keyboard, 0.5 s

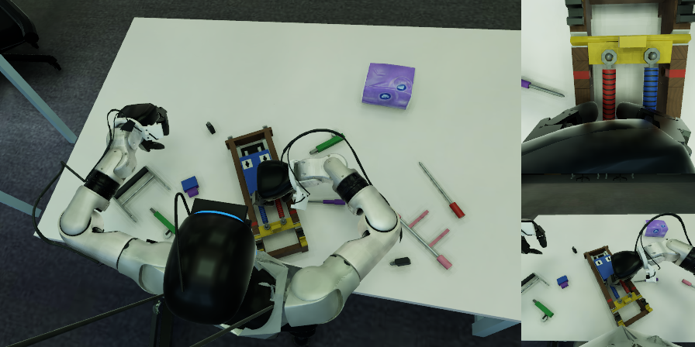R -79 849 363, 4 99 -10, -97 2 -24, 18, tips -28 74 127, -27 99 122, -56 44 53. L -346 762 501, 28 96 -7, 23 0 97, 26, tips 24 65 122, 28 102 123, 53 40 49. Camera 902, -12 88 45, 99 14 0

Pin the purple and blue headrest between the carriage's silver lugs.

R> d40 r13 w1 k5 e27 j4 z15 thumb -1 -4 1 index -1 3 1 L> d17 f49 s30 k1 e29 l1 z34 thumb 4 -13 1 index 3 13 2
